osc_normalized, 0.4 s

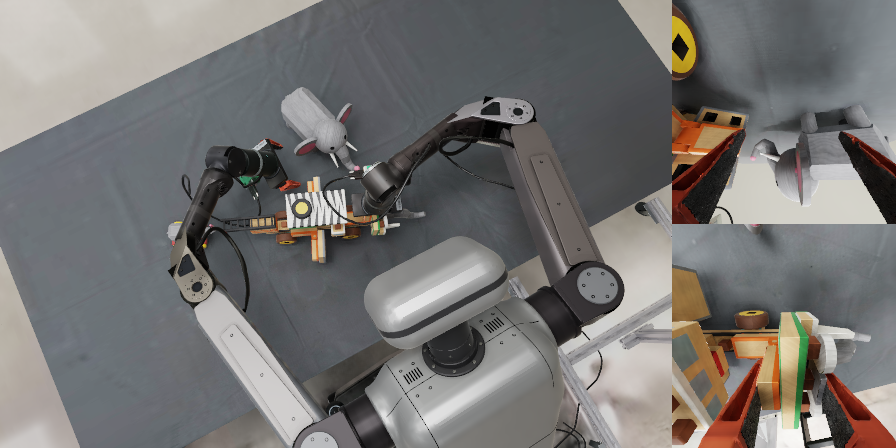R 345 -70 115, 1 -1 -100, -42 -91 0, 47. L 557 45 86, 0 -52 -85, 100 -5 3, 99. Camera 151 139 1281, 18 -10 -98, -49 -87 0

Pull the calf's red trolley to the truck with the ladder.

[0.000, 0.000, 0.000, 0.000, 0.000, 0.000, 0.31, 0.001, 0.013, -0.005, -0.005, -0.003, 0.001, -1.00]
